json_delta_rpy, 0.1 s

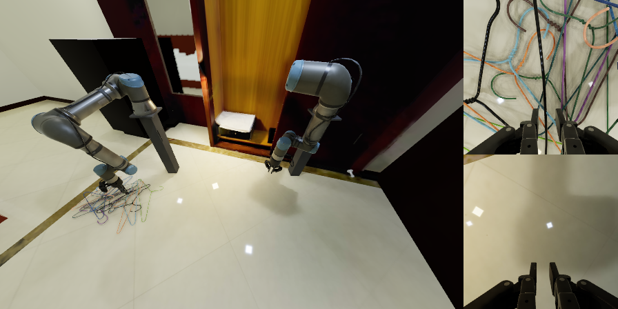R -233 -292 293, 10 4 -99, -51 -85 -8, 20. L -312 925 74, 1 0 -100, 63 77 0, 26. Camera -891 -8 1075, 73 2 -68, 3 -100 0

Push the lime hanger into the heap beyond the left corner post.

{"left": {"position": {"x": 1.5, "y": -1.2, "z": 23.1}}}
